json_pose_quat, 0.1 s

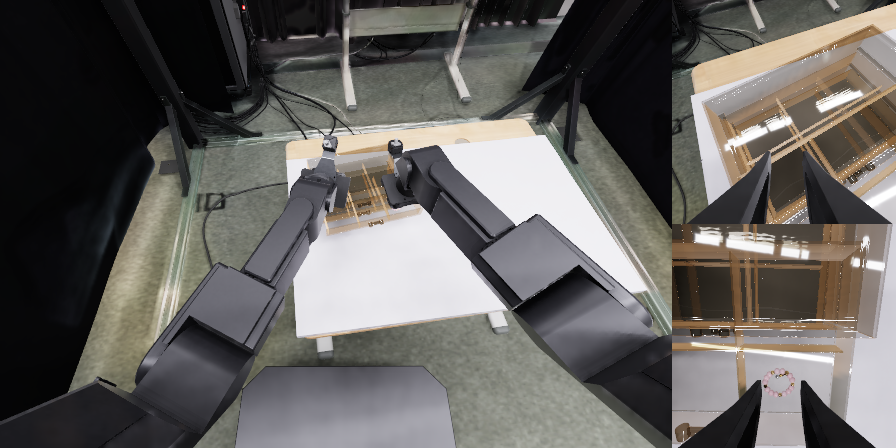R 610 -121 116, 20 6 -98, 26 -97 0, 30. L 654 32 139, 73 -20 -65, -26 -96 0, 25. Base. Camera 218 24 689, 50 0 -86, 0 -100 0
{"right": {"position": [0.610, -0.121, 0.116], "rotation": [0.016, -0.986, -0.129, -0.101], "gripper": 0.030}, "left": {"position": [0.654, 0.032, 0.139], "rotation": [0.056, 0.901, -0.120, 0.412], "gripper": 0.025}, "base": [0.000, 0.000, 0.000]}

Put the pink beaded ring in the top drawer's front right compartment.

{"right": {"gripper": 0.031}, "left": {"position": [0.652, 0.032, 0.134], "rotation": [0.054, 0.904, -0.121, 0.407]}}
